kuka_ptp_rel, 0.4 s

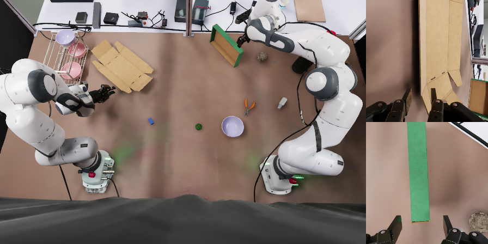R joints -14 41 38 -80 -26 119 -9, 723 -332 211, 11 7 -99, 59 -80 1, 66. L joints 10 12 2 -155 -119 130 76, 457 494 63, 64 -54 -54, 41 -35 84, 33. Camera -147 4 1219, 32 2 -95, 3 -100 -1

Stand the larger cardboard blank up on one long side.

R: GRIP(66.2)
L: PTP_REL {A1 0.10, A2 0.03, A3 -0.20, A4 -0.01, A5 -0.15, A6 0.05, A7 0.06}
L: GRIP(32.5)
